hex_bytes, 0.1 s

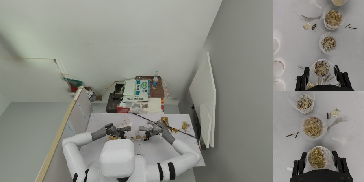R 78 1259 474, -42 90 8, 19 1 98, 59. L -129 1245 475, 40 90 15, 33 1 -95, 57. Camera 1325, -1 75 66, 100 1 0

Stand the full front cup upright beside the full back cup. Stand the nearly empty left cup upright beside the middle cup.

7F77FD8178008008005F07EC82282F8008008005E4
